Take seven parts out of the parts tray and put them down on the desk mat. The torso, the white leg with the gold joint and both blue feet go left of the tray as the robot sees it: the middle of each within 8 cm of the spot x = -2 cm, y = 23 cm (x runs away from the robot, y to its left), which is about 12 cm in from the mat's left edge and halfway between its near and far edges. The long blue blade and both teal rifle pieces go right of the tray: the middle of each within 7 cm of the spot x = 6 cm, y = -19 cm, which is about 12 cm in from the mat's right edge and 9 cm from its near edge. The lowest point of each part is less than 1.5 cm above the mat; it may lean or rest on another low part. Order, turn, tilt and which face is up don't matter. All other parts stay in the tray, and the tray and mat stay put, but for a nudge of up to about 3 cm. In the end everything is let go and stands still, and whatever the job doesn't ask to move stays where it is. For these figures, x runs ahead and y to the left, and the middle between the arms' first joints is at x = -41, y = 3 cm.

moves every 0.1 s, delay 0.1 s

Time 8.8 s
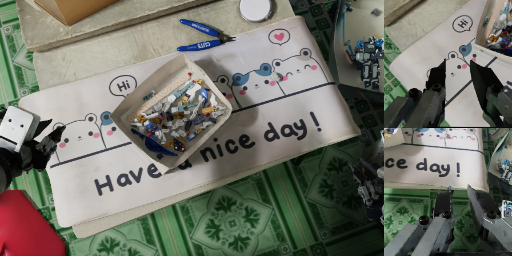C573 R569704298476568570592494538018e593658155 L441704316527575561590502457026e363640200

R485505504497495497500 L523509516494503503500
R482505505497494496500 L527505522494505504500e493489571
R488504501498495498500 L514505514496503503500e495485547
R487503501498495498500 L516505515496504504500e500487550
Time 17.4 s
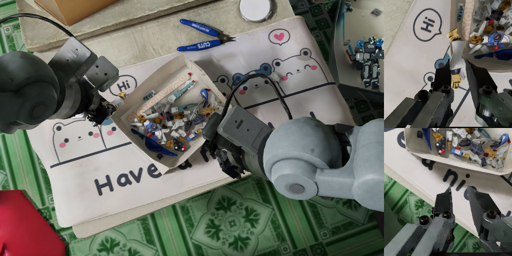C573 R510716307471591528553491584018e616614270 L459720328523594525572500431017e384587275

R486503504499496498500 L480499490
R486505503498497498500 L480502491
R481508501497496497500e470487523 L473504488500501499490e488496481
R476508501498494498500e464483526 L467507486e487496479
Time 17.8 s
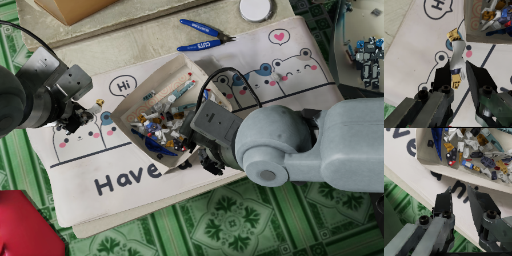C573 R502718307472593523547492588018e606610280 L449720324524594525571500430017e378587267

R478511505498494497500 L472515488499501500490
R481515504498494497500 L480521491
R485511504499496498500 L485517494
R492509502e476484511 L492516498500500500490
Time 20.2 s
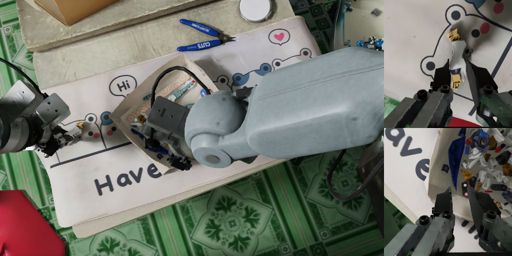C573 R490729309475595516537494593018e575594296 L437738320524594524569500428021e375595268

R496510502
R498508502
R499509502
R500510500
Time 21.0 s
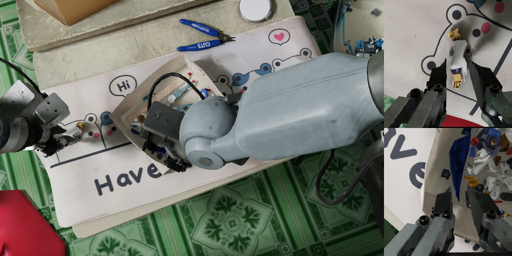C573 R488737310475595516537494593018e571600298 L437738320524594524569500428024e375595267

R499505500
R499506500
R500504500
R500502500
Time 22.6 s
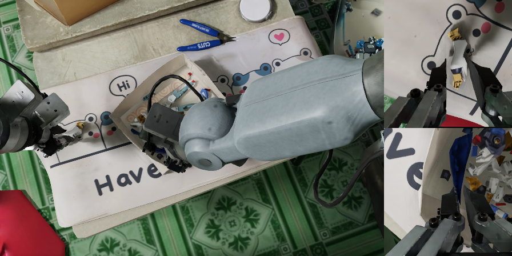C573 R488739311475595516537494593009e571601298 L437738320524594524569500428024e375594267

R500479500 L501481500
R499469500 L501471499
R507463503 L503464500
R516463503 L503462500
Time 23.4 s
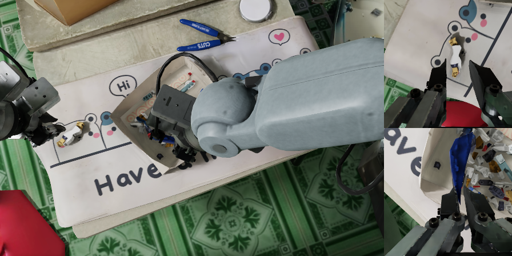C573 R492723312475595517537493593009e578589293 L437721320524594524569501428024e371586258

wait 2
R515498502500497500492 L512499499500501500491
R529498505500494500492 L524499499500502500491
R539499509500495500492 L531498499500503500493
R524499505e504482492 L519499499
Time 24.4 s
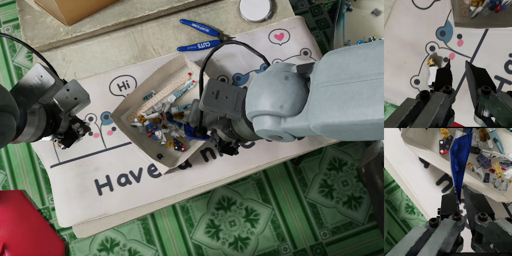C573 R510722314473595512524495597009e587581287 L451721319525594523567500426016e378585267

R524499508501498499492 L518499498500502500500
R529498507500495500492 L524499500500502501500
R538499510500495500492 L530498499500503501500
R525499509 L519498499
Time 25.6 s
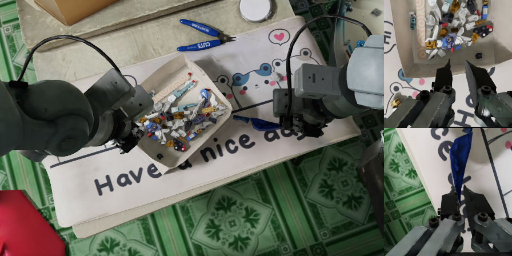C573 R544721319471595506503495600009e603577274 L477719316526594522561502421016e394585283

R524502508501498500492e513506492 L518501502501502500500
R528505508501495500492 L523503502
R536507509500495499492 L529503501501502501500
R532516508500495500492 L529507503501503501500
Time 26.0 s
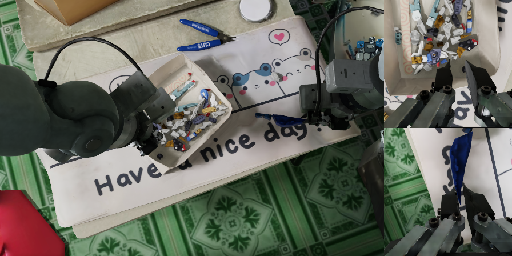C573 R555722322470595504496494600009e607579271 L486720315526594521559502420016e401586288

R525522507501496500492e507520503 L527510503
R517519503500498499492e506517502 L517508503
R506516502500498500492 L510507504501501500500
R500515504 L506507504
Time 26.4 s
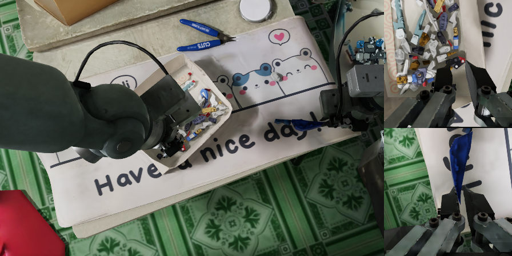C573 R564729323471596503490494599009e609584272 L494723315526594521557503418016e409589293

R501516502 L505507503
R501513502500499500492 L504506503
R500510502 L504504503
R500508502501499500492 L503503502
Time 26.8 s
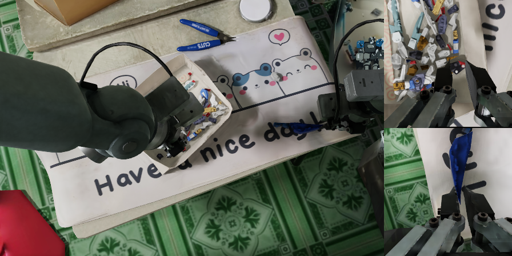C573 R564735323470596502489495599009e608588274 L496726316526594521557503418016e411591294

R499506502 L503503502
R499506502 L503503502
R499506502500499500492 L503502502
R500505502 L503502503
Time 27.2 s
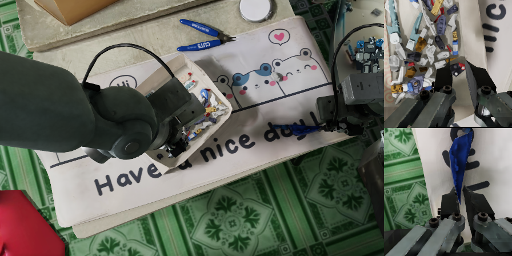C573 R564738323471596502488494599009e608590276 L496727316526594521557503418016e412592295

R500505502e502507500 L503502502
R500503502e503505499 L503501502
L502500501
L502500502
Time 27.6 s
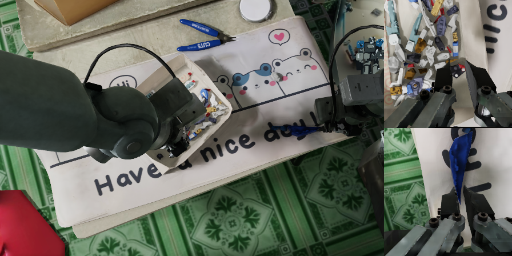C573 R564739323471596502487494599009e608592276 L496728316526594521557503418016e412593295

L502500501
L502500501
L502500501
L502500501
L502499501
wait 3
R500500500500499500514 L503509503
R500500500500499500509 L506516504
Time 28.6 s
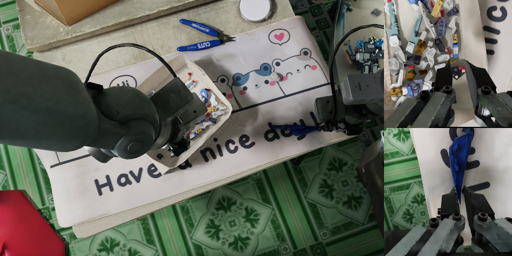C573 R564739323471596502487494599009e608592276 L497728317526594522557503418016e413593296

R499500500500500500507 L505517504
L502509503
L501508502
L502509502e499512501
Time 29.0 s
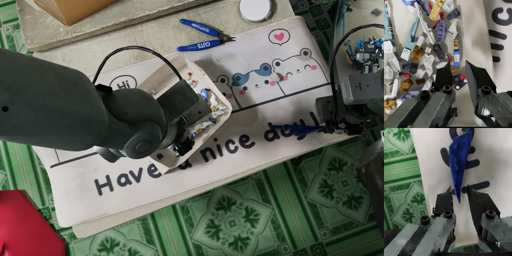C573 R564739324471596502486494599017e608592276 L499733319526594522557504418016e416597298

L502510501e498513501
L502507502
L500506503
L500504502
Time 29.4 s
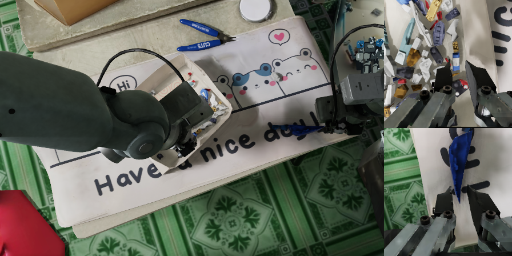C573 R564739324471596502486494599017e608592276 L500737319526594522557503418016e416601298

L501504501
L502505501
L502506500
L501504500e497507499
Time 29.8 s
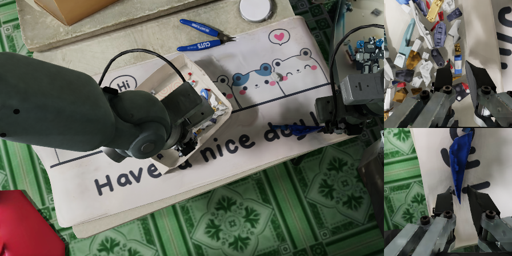C573 R564739323471596502486494599017e608592276 L500738320526594522557503418016e417603299

Le495505499
hold
L498500501
hold
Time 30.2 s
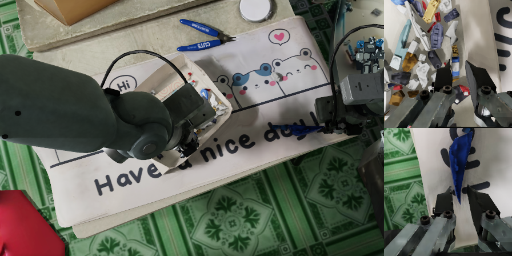C573 R564739323471596502486494599017e608592276 L501739319526594522557503418016e416604299

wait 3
L500500500500501500484
L500500500500501500484
L500500500500500500491
L500500500500500500493
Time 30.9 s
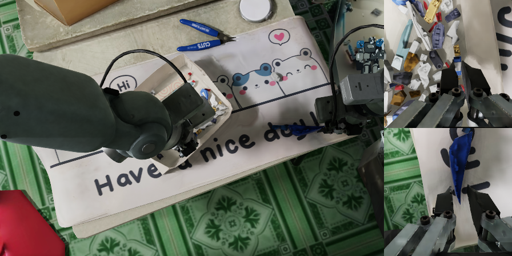C573 R564739323471596502486494599017e608592276 L501739320526594522556503417007e416604298

L500500500500500500493
L500500500500500500493
R500495500 L500495500
R500491500 L500491500
R501479500 L500480500
R502469500 L501471499
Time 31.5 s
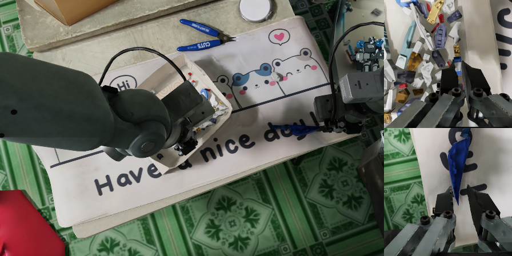C573 R564737323471596502486494599017e608590275 L500736320526594522556504417007e415602298

R502462501 L493464498
R501460500e516483476 L484464495
R501475500e513493483 L489479495
R499491501 L498495495
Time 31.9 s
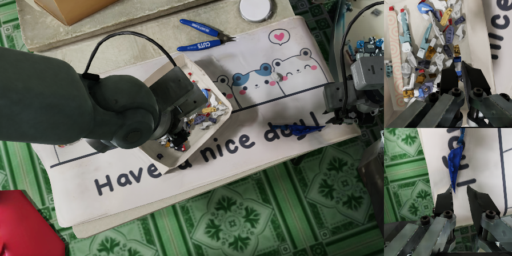C573 R564723324471596502486494599017e612583268 L496723320526594523557504418007e409593294

L500501495
L500501497
L500501498
hold
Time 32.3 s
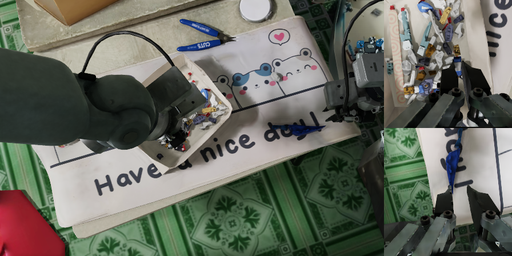C573 R564722324470596502486494599017e612583268 L496723319526594522556504417007e407592293

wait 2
R487499506499498499500 L486499495499498500493
R473499513499496498500 L471499492499496500493
R465498519500494498500 L464498492500494500493
R480499511500496499500 L480499494500497500493
R480500510499497498500e488506513 L480498494500497500493
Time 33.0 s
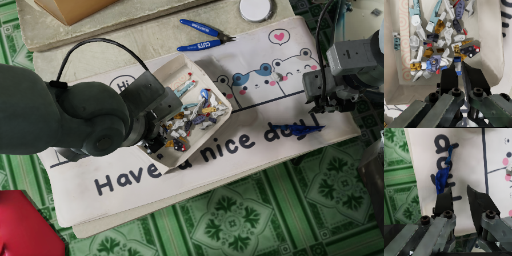C573 R555721328472596499481495598017e605583275 L486723317525594523561503421007e399591288

R473500512498496497500 L471497494501496500493
R462497516499494498500 L463498492500494500493
R478498511500497499500 L479499494500497500493
R479500508500497499500 L480498495500497500493
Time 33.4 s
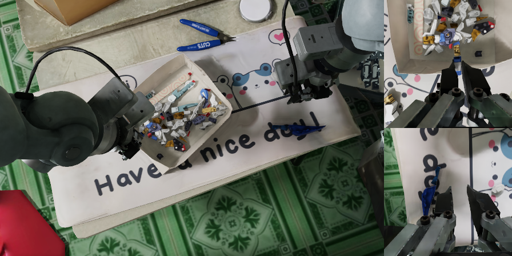C573 R545720332476597495475498597017e598584282 L474722314523594524565503424007e390590282

R473500508499496497500 L472497494500496500493
R462498510499495497500 L464498492500494500493
R476499508500497499500e487508510 L480499494500497500493
R478500505500497499500e490510508 L480499494500497500493
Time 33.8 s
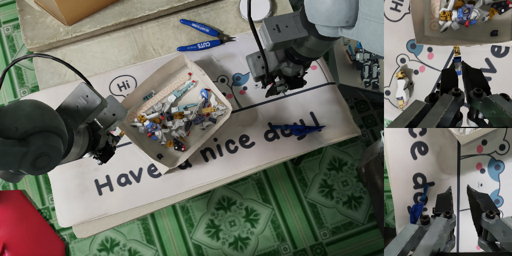C573 R534720336479598493470500595017e589585287 L463722312522594526570503428007e382589274

R471500504499496498500 L471497494501496500493
R460498505499494498500 L464499491500494500493
R475498504499497499500 L480499494500497499493
R478500503499498498500 L481502495500497500493
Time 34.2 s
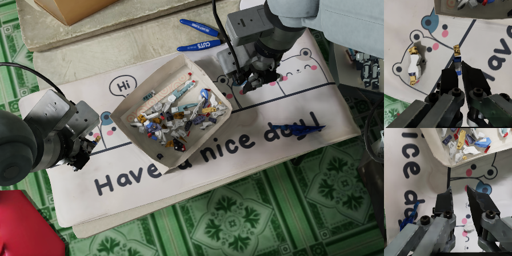C573 R523719337482598490464503593017e581588292 L452721310521594527574503432007e374589264

R471501503499496497500 L474505494500496500493
R459500502499494498500e476517511 L468507492500495500493
R475500502e492516506 L481504496500496500493
R476506501499498500500 L487510498500497500493
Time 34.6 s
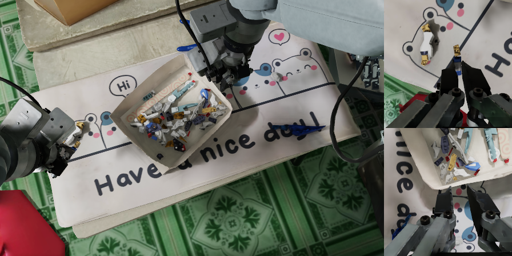C573 R512719338487598488459506591017e572591296 L442723307519594528577503436007e369590256

R474510500499496498500 L486516499500497500493
R471510499499496498500 L484519497500496500493
R483509500e492520505 L491518499500497500493
R492509501500499500500e503521503 L495518500
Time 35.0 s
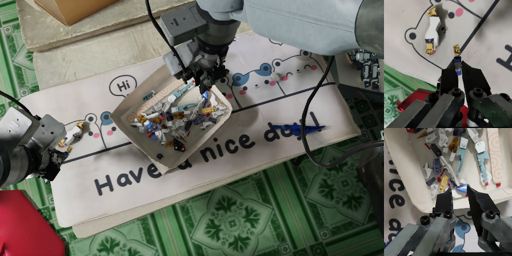C573 R503723338490598486455508589017e565596298 L438729306519594529580503439007e368593255

R494509499 L497515502500499501493
R495507500 L498512504
R496505500 L499509503501499500493
R496505500 L498507503
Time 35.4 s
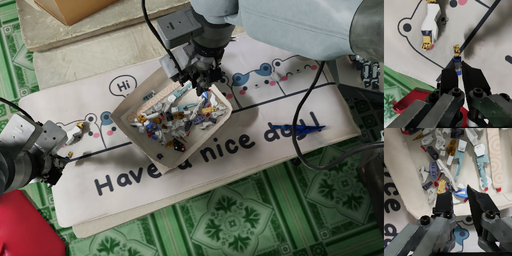C573 R502726338490598485455508589017e566601299 L437735306518594528580502441007e369596259

R496504500e504513501 L499506502
R497504500e505515500 L499505503
R496503499 L499505503501499501493
R498503500500500500500 L499505504
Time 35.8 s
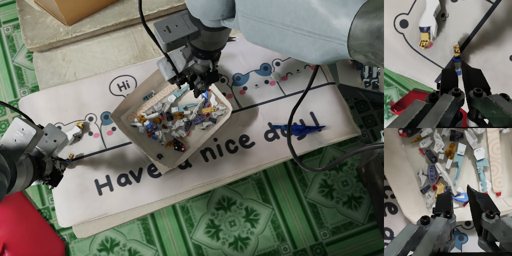C573 R501727338490598485454508588017e567605299 L437738306518594529581503441007e370597260

R498503500 L500505503
R498502500e501508500 L499502503
R498501500e502508500 L499500503
R497500500 L498500503
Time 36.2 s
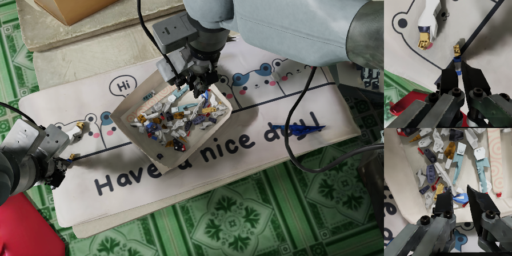C573 R501728338490598486454508588017e567606299 L437740306517594529581503442007e370598262

L498500502
L499500502
L499500503
L498500503
L498500502
L499500502
L499500502
L499500502
L498500502
L498500502
R499509498 L499500502500500500517
R497517497 L499500502500500500517
R496519495 L499500502500500500513
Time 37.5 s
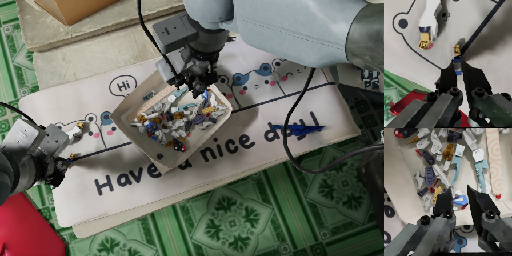C573 R500730338489598486454508589017e567608299 L437740306517594529581503442014e370598262

R498511497 L500499501500500500505
R500508499e503515499
R501509500e504517499
R499509497
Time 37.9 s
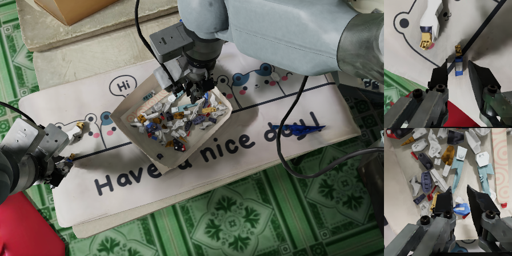C573 R499735337490599486454508588017e566613299 L437740306517594529581503442022e370598262

R500507500
R500506501
R499504500
R499504499e502511499
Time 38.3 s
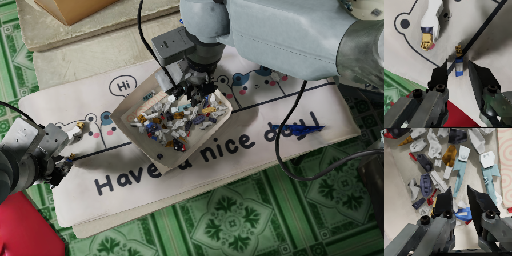C573 R500738336490598485454508589017e567616299 L437740306517594529581503442022e370598262

R499505500e503513498
R499506498
R500504500
hold
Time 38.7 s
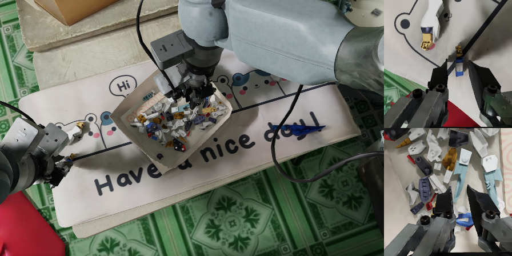C573 R499740336490598485454508588017e568620299 L437740307517594529581503442022e370598262

hold
hold
hold
R500500501500500500483
R500500500500500500483
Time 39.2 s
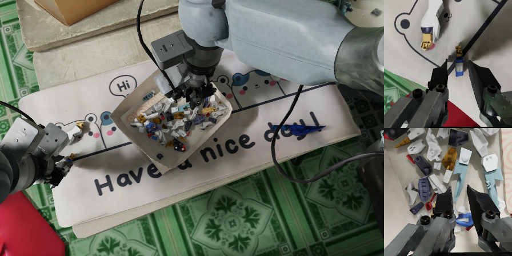C573 R499740336490598485454508588014e568620299 L437740307517594529581503442022e370598262

R500500500500499500490
R500500499500499500491
R500500499500500500491
R500500499500500500491
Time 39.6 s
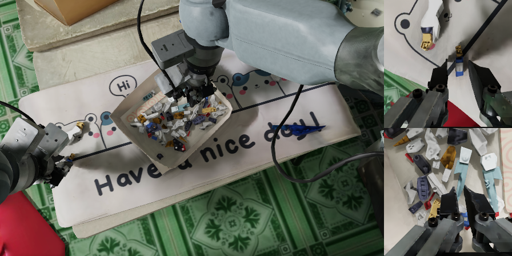C573 R499740336490598486454508588010e568620299 L437740307517594529581503442022e370598261

R500495499 L500496500
R500490499 L500492500
R500479500 L500479500
R500469500 L500469498
R508464500e519486497 L502461499
